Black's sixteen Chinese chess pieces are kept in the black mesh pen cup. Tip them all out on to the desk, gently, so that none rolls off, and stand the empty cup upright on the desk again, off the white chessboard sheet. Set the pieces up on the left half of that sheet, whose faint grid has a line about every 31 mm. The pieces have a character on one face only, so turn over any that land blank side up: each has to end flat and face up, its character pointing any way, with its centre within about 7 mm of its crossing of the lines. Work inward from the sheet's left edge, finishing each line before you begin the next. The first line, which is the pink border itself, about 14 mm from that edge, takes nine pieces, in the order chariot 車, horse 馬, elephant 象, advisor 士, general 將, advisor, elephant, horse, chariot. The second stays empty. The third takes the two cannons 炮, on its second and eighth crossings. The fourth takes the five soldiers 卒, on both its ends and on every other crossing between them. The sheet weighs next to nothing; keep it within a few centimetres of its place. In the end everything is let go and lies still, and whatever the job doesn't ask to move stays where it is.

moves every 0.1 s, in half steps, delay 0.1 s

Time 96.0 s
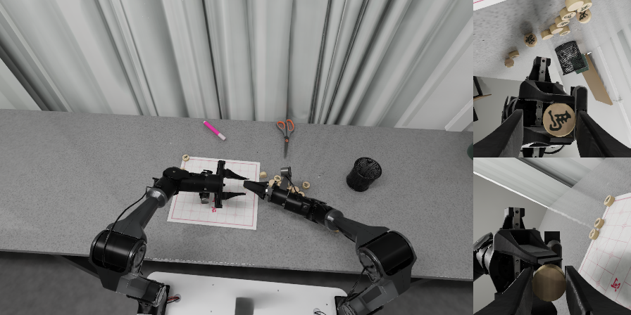C556 R507693356407499538515590541025 L508694354593535510505460592041

L501498512
L501496510
L498496508506498502500
L498494508506498502500
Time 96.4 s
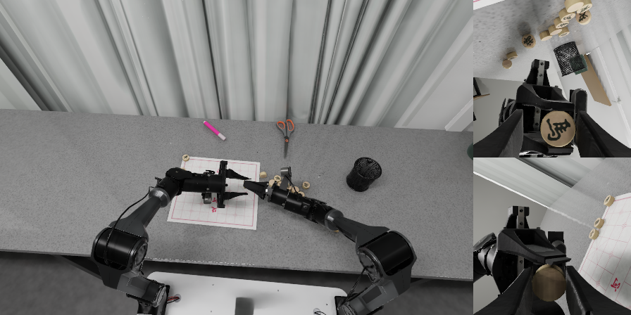C556 R507693356407499538515590541025 L509695354593535510505460592041

L498496506
L498498504
hold
hold
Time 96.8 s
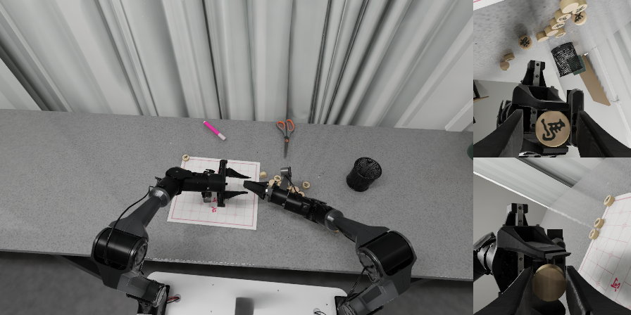C556 R507693356407499538515590541025 L509695355593535512504459591041

hold
hold
L500498498500500500478
L500498498500500500478
L500498498500500500489
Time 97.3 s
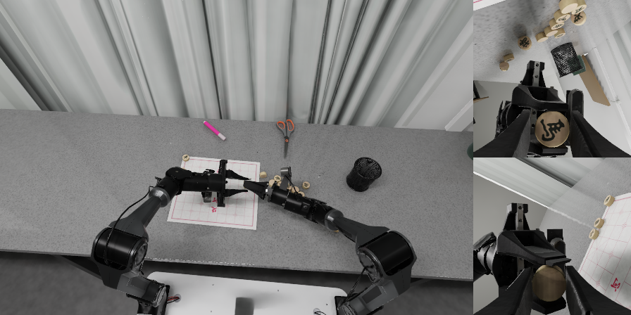C556 R507693356407499538515590541025 L508695355593535512504459591027

L500498498500500500494
L500498498500500500494
L500498498500500500494
L500498498500500500504
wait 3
R500500500500500500514
R500500500500500500512
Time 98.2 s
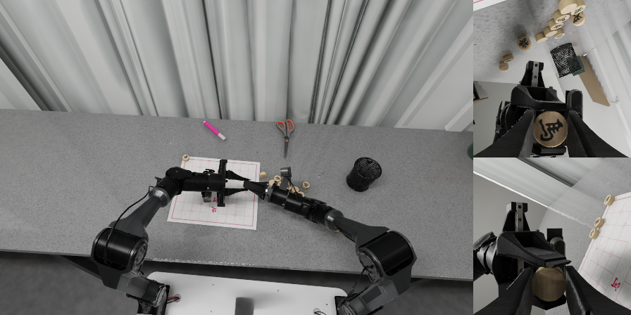C556 R507693356407499538515590541027 L508694355593535512504458591025

R500500500500500500507
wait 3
R512500495 L490500499
R521500491 L478496497
R527502514508510494500 L472508506509502509500
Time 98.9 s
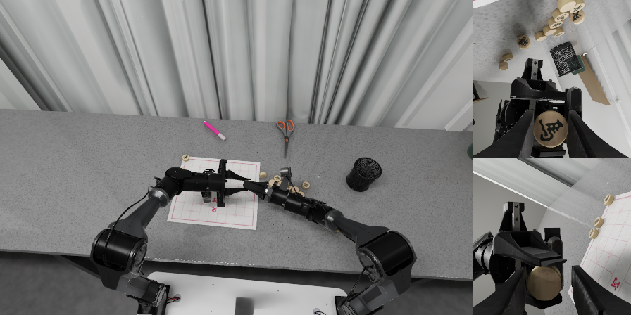C556 R508693355407499538515590540036 L508694355593535512504458591025

R532502540517520485500 L469520514521506517500
R536506560523528477500 L469528520530508524500
R538502570524532474500 L470532526534510528500
R541496574524532474500 L466536532534508530500
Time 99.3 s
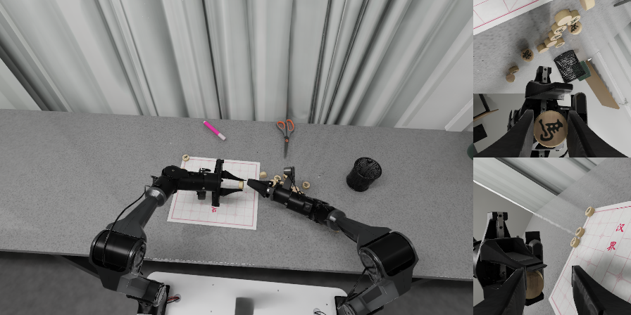C556 R512696360411505546527585545036 L504696356590541513511450586025

R543494574522532473500 L464540538534508530500
R544496571520532471500 L461542542534508530500
R546498569518532469500 L461544542534508532500
R550500565518530467500 L457542545534508532500
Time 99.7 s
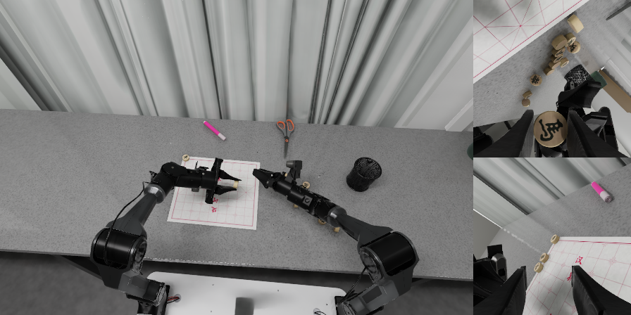C556 R518697371421513561548574547036 L500701360584552515525438574025

R554502563516530465500 L457540545534508532500
R556504559514528463500 L453538547534508534500
R558504557512526463500 L453536547534508534500
R559506553508524461500 L451536547534510534500
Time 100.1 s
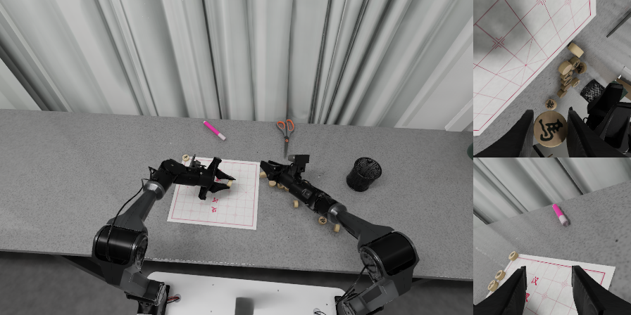C556 R526699380436523573569559542036 L494705364577561518540432561025

R561506548506524460500 L449534549536510534500
R561508542501522458500 L447532549536510536500
R560510536499518456500 L445530551536512536500
R562512530497516456500 L443528552534512536500
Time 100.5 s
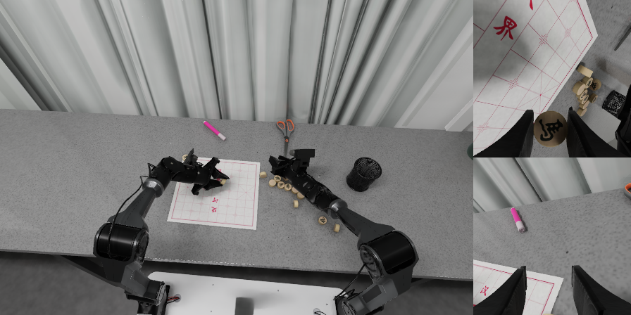C556 R535702387452535580585541533036 L488709369569569522555430546025

R562512524495514456500 L441526554534512538500
R561514518491510454500 L439524554534512538500
R561514512485508453500 L437522554536512538500
R558516504483504453500 L435520556536514538500
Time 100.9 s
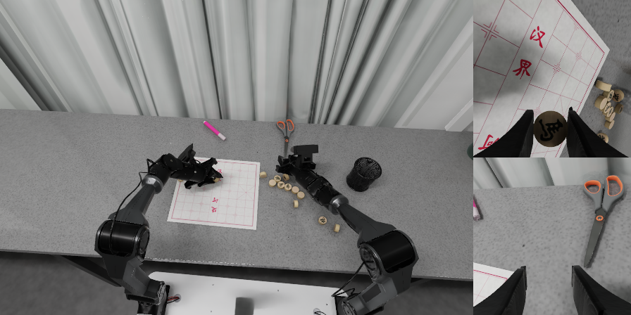C556 R544707390468550580594522525036 L482713373560576525570435529025

R554516497479500455500 L435518556534514540500
R547518487475494459500 L435516556534514540500
R543518481473492460500 L433512558534514540500
R537516476472486464500 L431510558536516540500
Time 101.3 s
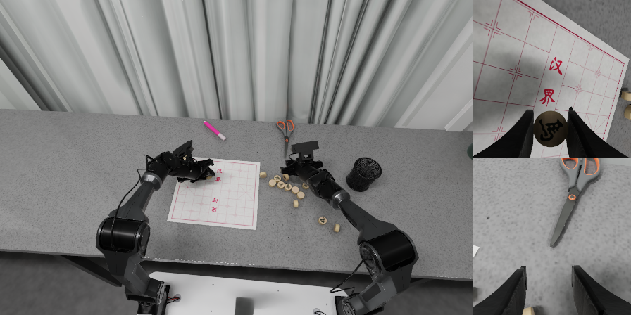C556 R551711388480567572597504524036 L475716378551581530582444513025

R534516470472484466500 L431506558537516542500
R528514464470478468500 L429504558537516542500
R524512458468476472500 L430500560535516544500
R519510455468474474500 L430498560535518544500
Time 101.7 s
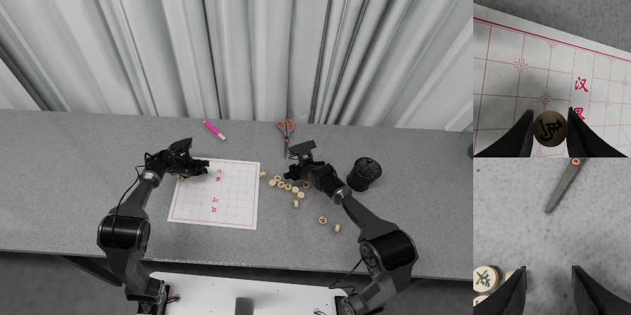C556 R554714383484580557594494534036 L468717383541585535591458497025

R515508451467472478500 L430496560535518544500
R511506449469472482500 L432494560535518542500
R509504453473474486500 L435490558532516538500
R509504457477478487500 L441486554530512534500
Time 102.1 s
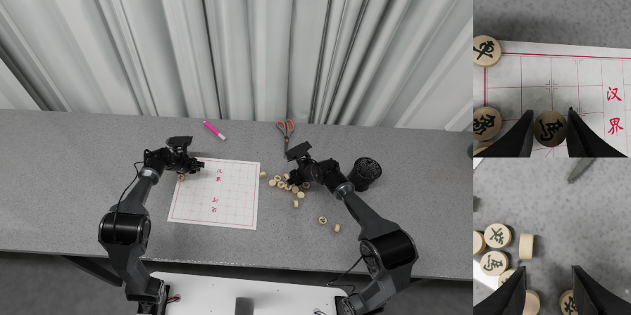C556 R554714376483590541586493550036 L461719387531587539595475482025

R510502463479482491500 L447484549528510530500
R512500469484486493500 L453484545528508526500
R512500473484488493500 L457484545526506524500
R512502473486488493500 L457482545525506523500
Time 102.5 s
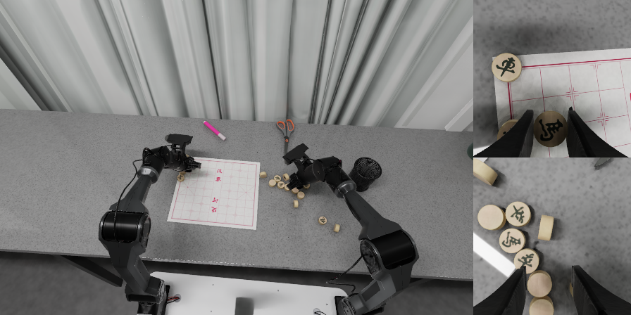C556 R553714371481593531580496560036 L457719390525588541595485474025

R512502471486488493500 L457482543523504523500
R512502471484490493500 L457480543525506523500
R513502477488494493500 L462480540523502519500
R513502481490498495500 L468480538523502517500
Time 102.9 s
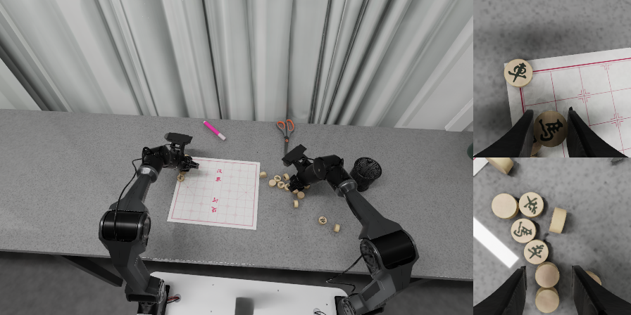C556 R552713369479594526576499565036 L455719391522588543595491470025

R515506485492500494500 L470480536521500513500
R515506485492500494500 L472480536521500513500
R515506487492500494500 L472480536521498513500
R515506487492500494500 L474480536519498511500
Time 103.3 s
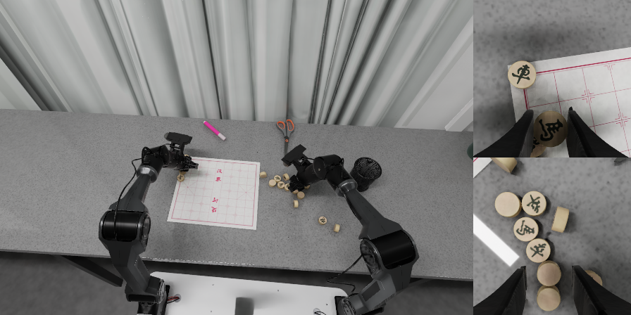C556 R552713368479595525575499566036 L454719392521587544595493468025

R513504489494500494500 L478484531517498509500
R510502493 L483486523512498505500
R508500498 L491492515508498504500
R506500500 L496496506
